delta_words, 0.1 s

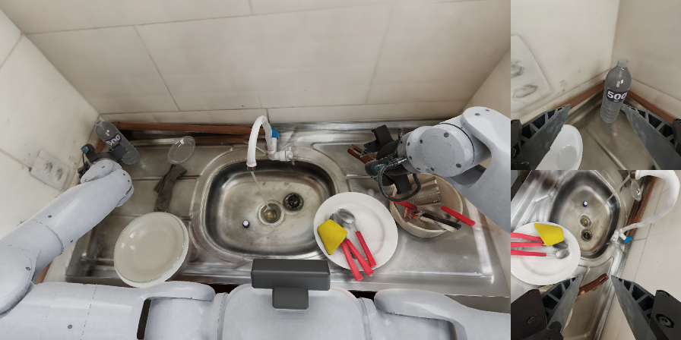R 190 609 327, -30 88 37, -31 -46 83, 43. L -555 708 461, -57 50 65, 75 -3 67, 81. Camera 882, -10 88 47, 99 11 0

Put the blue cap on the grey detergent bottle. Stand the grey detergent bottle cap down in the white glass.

R left 45 down 38 away 1 ccw 17 tipright 6 close 1 L right 18 down 31 away 23 tipaway 7 ccw 2 tipleft 8 open 1
